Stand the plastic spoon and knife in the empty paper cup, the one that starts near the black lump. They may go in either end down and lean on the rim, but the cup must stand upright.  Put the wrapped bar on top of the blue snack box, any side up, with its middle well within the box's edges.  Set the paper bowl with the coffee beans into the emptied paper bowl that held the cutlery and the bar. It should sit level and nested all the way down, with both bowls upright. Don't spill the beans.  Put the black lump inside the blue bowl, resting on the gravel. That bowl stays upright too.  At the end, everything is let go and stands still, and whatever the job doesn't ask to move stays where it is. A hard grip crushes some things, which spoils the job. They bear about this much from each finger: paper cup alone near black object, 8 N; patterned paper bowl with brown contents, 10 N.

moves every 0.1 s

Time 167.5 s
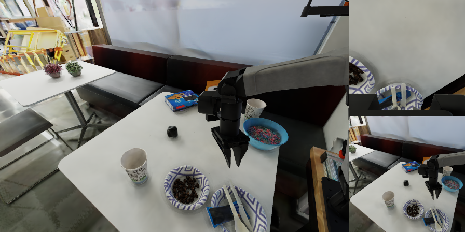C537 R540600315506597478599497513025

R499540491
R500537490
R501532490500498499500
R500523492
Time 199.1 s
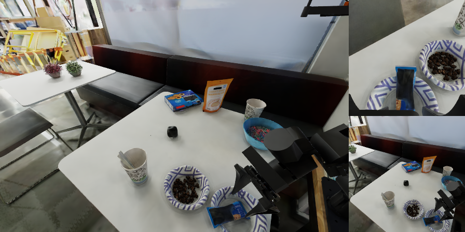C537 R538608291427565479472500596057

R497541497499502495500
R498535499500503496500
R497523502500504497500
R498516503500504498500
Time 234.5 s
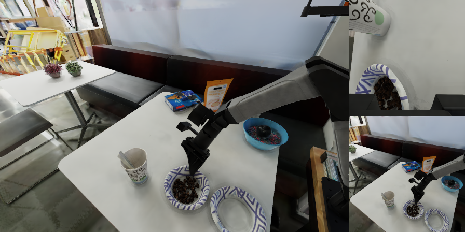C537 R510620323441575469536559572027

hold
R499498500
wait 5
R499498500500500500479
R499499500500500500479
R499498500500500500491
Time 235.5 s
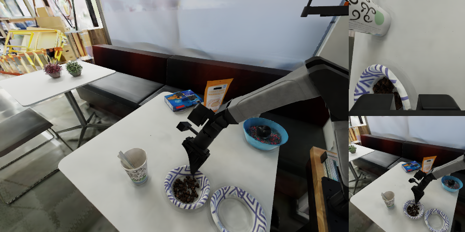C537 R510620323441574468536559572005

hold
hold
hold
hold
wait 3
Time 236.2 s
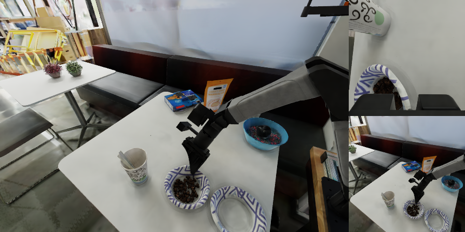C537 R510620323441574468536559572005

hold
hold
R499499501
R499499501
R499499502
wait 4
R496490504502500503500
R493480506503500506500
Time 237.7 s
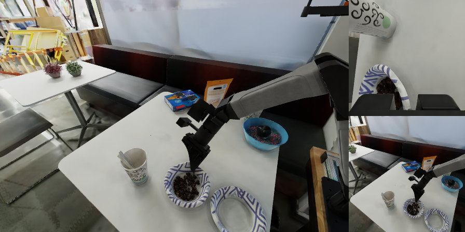C537 R510615323441575469536558573005

R505452501500499506500
R509451497499498506500
R518456490498495505500
R524460486497494505500
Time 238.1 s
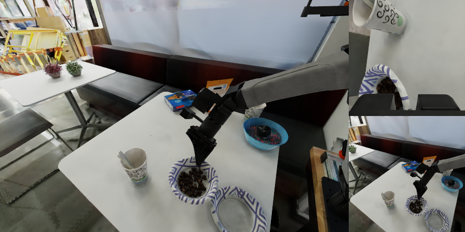C537 R514604321443575468535558574005

R527467483497492505500
R530475480497491505500
R533488477496490503500
R534499475495490501500
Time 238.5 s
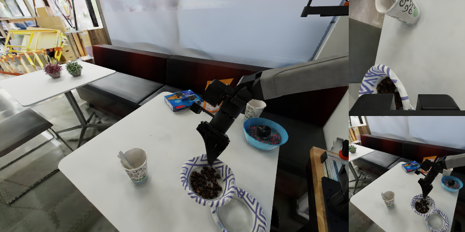C537 R522595317444574463527558576005

R528504478495492500500
R524506480495494500500
R517503485495496501500
R514501488496498502500
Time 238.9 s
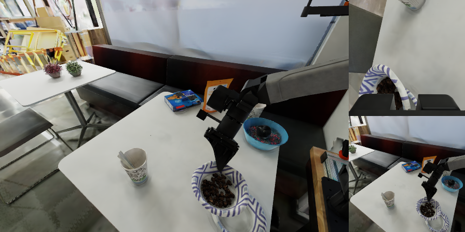C537 R529598312448575459523559577005

R510498491496499502500
R508497492496500502500
R505497493496500502500
R505497493496500502500
R505497493496500502500
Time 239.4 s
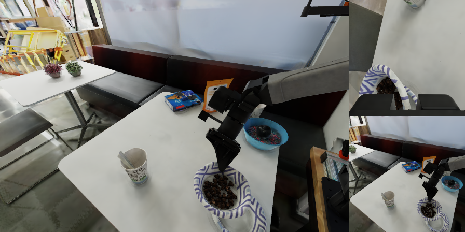C537 R530598311448575458522559578005

R505497494496501502500
R504497495496500502500
R502498496497500501500
hold
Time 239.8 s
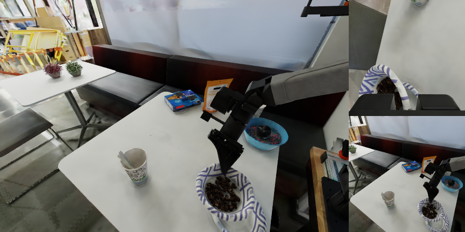C537 R531597310447573456521561576005

hold
hold
hold
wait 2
R503501496
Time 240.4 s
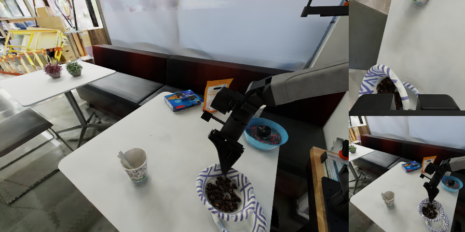C537 R531597309447572455521562576005

R507503492499499499500
R513507488501499498500
R516510487503500498500
R519516485504500497500
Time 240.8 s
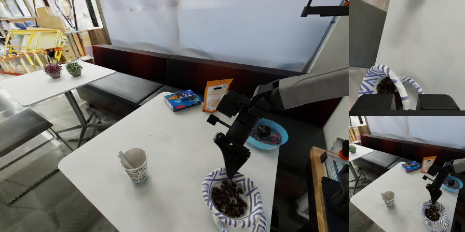C537 R535599306447572456521562576005

R520521484505500496500
R517526486505500495500
R515529490504500495500
R509529496503501495500
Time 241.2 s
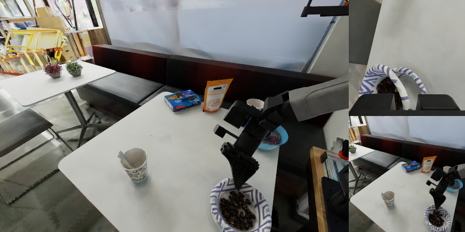C537 R541606302448574458521559578005

R506529499502501495500
R502522501502501496500
R501519502502501496500
R502518501501500496500
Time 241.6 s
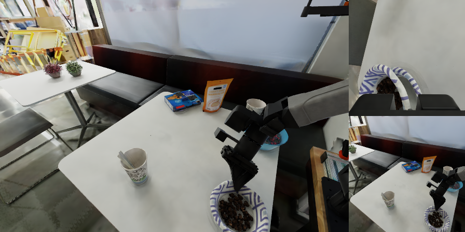C537 R541610303446575460521557579005

R502517500500500496500
R503515499500500495500
R503513499500500495500
R503512499500500495500
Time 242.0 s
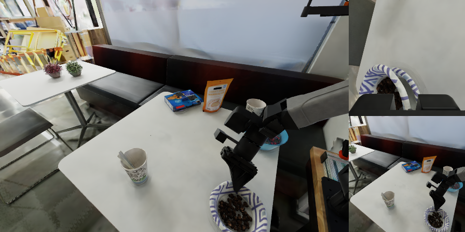C537 R540611303446575461521557579005

R503511499500500495500
R503511499500500495500
R502509499500500496500
R501506499
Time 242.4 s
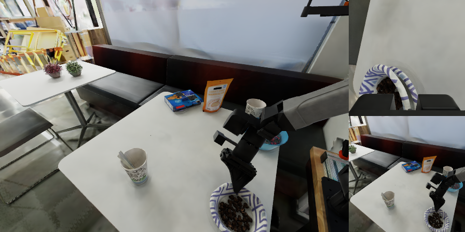C537 R541614303449576461523556579005

R500502499
hold
hold
hold
hold
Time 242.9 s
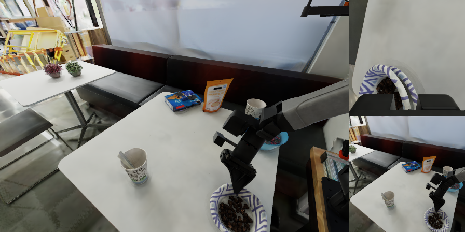C537 R541614303449577461524556579005

R500500500500500500509
R499500500500500500509
R499500501500500500506
R499500501
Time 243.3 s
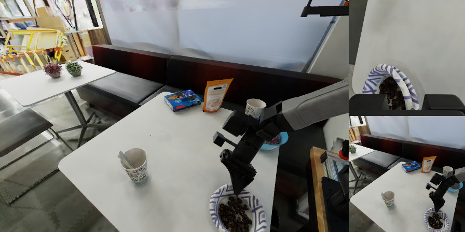C537 R541614302450577461524556579014

R499499501
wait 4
R496494505501500502500
R494490510502501503500
R494486514502501504500
R494482517503501505500
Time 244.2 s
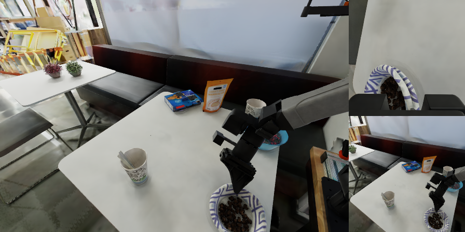C537 R541613303450577461525556579014

R497479517503500505500
R499477515502499504500
R500476512502498504500
R499476509502498505500
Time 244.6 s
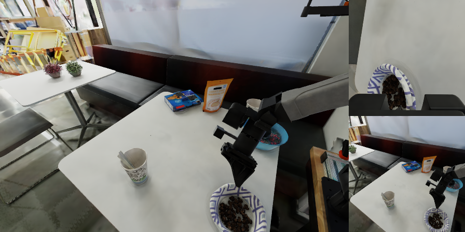C537 R543609306452578460527556578014

R498478506502498505500
R497478505502498505500
R495481505502499506500
R494484506502499507500
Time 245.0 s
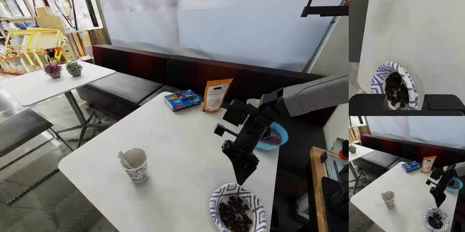C537 R544607306454579459527556578014

R495486505502499506500
R495487505502499506500
R495488505502499506500
R495488505502500506500
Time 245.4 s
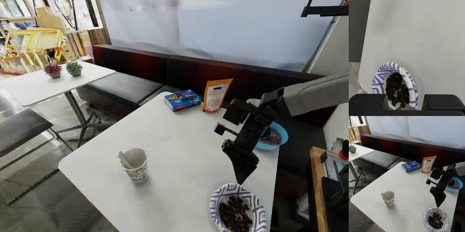C537 R543606307452578459526557578014

R496489505502500505500
R497492503501500504500
R498497501
hold
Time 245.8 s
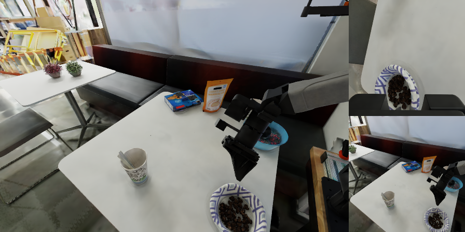C537 R542603308449576460523557579014

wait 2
R505504495500499498500
R510507489499498497500
R514510485499499497500
R517513481499499497500
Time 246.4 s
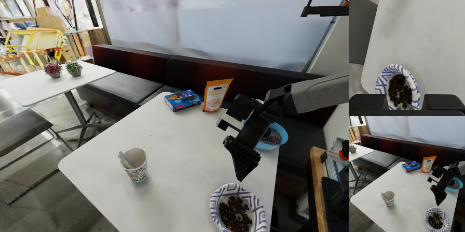C537 R543603307448576460522556580014

R519517478498499496500
R519519478498500495500
R515521483498501495500
R512523488498502495500
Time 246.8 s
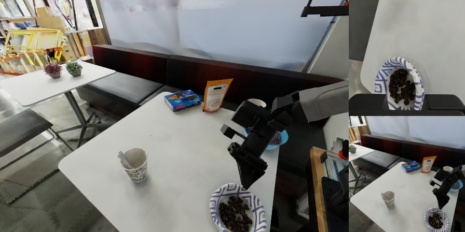C537 R546607303448575460520556580014

R508520494498502496500
R507517496499502496500
R507516496498502495500
R508517495498502494500
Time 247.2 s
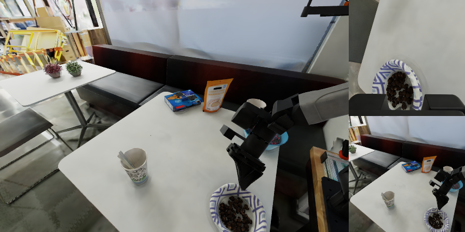C537 R545608303446575462519556581014

R510517494497502493500
R511516493497502493500
R511516493497501493500
R511516493497501493500
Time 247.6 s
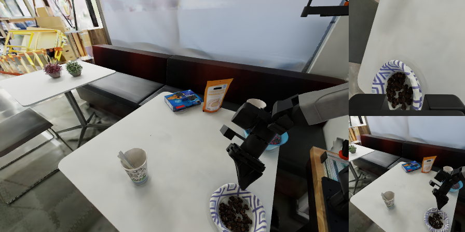C537 R545608303445574462519556581014

R511516493497501493500
R509514494498501494500
R506509497499501496500
R502504499
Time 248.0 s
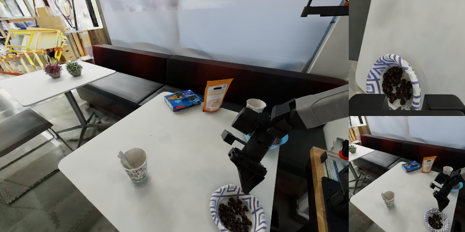C537 R547611302449576460523557579014

hold
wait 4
R495493503502500503500
R490485506504500506500
R491478507503500505500
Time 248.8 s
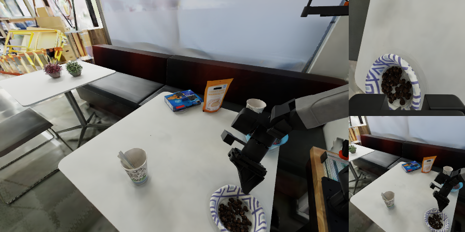C537 R547612302449576461523556579014

R492471509503501505500
R493460511503501505500
R492452515503501506500
R493450516503500506536
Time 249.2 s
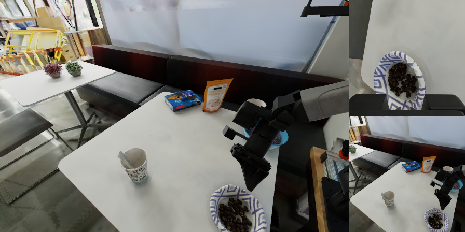C537 R549606301452578459526557578014

R495453518503499506536
R496460515503498506523
R496466513503498507500
R494474510503498507500
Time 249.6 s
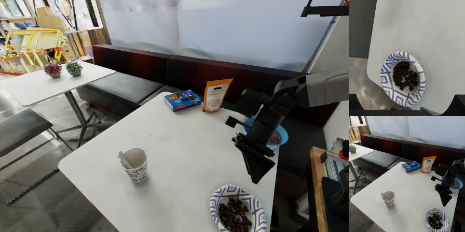C537 R550597304454579459528557578050

R493479508503499508500
R493482506503499508500
R493482506502499507500
R493482506502499507500
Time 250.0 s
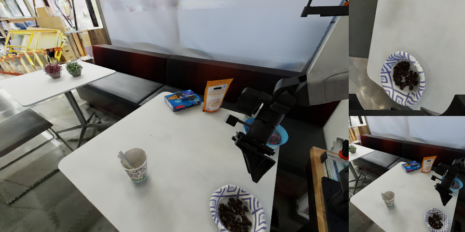C537 R550596305454579459527556578050

R493482506502500507500
R494485504502500507500
R496490501501499505500
R498494500
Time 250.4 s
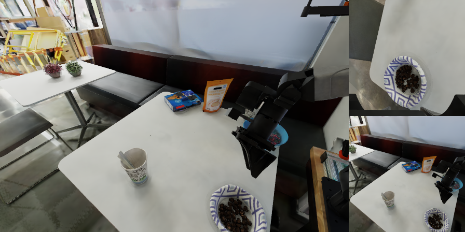C537 R548592306450577460523556579050

R499498501
hold
hold
hold
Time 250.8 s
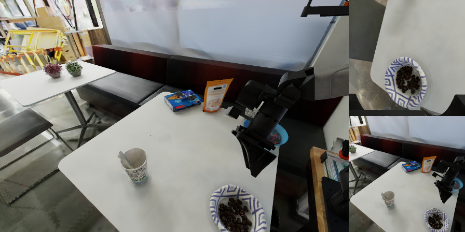C537 R548592306449576460522557579050

hold
hold
hold
hold
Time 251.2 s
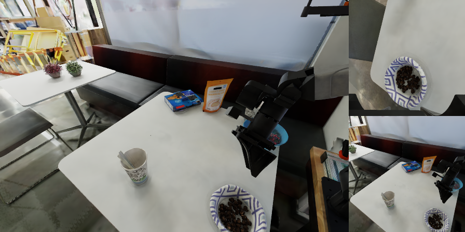C537 R548592306449576460522557579050

hold
hold
hold
hold
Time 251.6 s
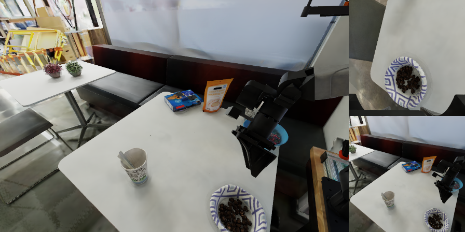C537 R548592306449576460522557579050

hold
hold
hold
hold
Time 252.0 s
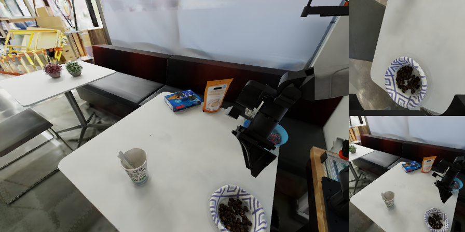C537 R548592306449576460522557579050

done
